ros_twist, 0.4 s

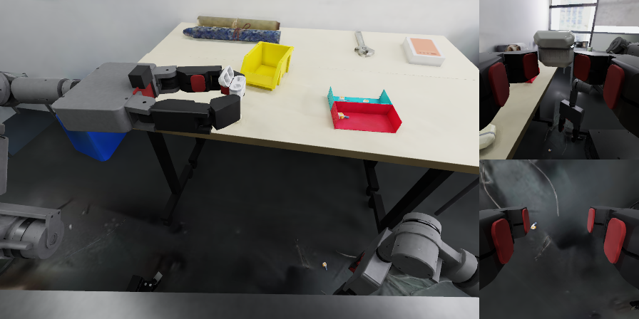R 360 -360 236, 0 0 -100, -73 68 0, 106. L 495 9 897, -6 -100 0, -100 6 1, 36. Base. Camera 138 0 1124, 67 2 -74, 2 -100 -1

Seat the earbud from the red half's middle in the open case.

right_twist: {linear: {x: 0.002, y: 0.000, z: -0.019}, angular: {x: 0.01, y: -0.01, z: 0.00}}
right_gripper: {position: 0.106}
left_twist: {linear: {x: 0.000, y: 0.000, z: -0.001}, angular: {x: 0.00, y: 0.00, z: 0.00}}
left_gripper: {position: 0.026}
cmd_vel: {linear: {x: 0.000, y: 0.000}, angular: {z: 0.000}}
